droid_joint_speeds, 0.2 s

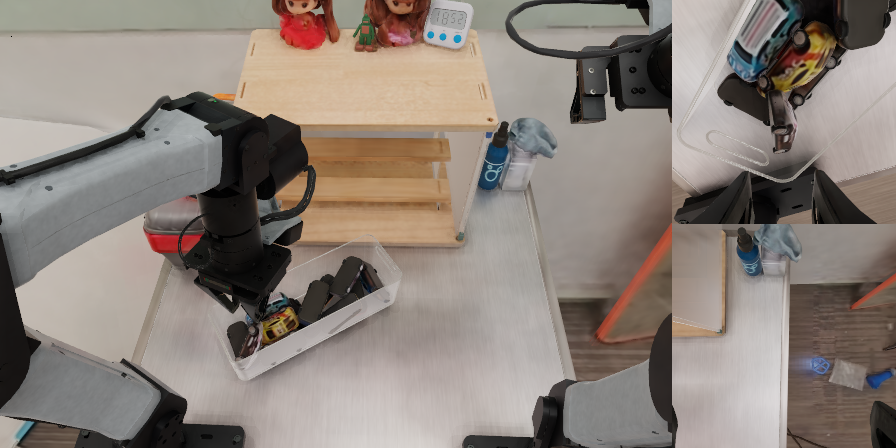R joints -12 77 99 -85 -5 -11, 271 -271 319, 47 0 -88, 1 -100 1, 98. L joints -30 77 57 -79 4 -8, 145 132 119, -16 2 -99, -37 -93 4, 32. Camera -158 1 661, 62 4 -78, 4 -100 -2

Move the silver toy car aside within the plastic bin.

[0.00, 0.00, 0.00, 0.00, 0.00, 0.00, 0.00, -0.03, 0.02, -0.30, 0.33, 0.00, -0.02, 0.68]
